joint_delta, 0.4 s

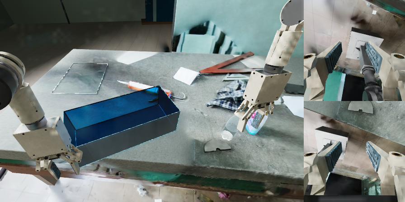R joints 40 85 129 32 -38 94 1, 537 -305 282, -19 -3 -98, 25 -97 -2, 45. L joints -68 79 34 -98 -147 71 -73, 418 246 219, -20 -5 -98, 24 -97 0, 45. Base. Head 0 44. Camera 257 0 657, 72 0 -69, 0 -100 0

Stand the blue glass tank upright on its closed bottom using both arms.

R500500500500500500500499 L500500500500500500500501 B518508504
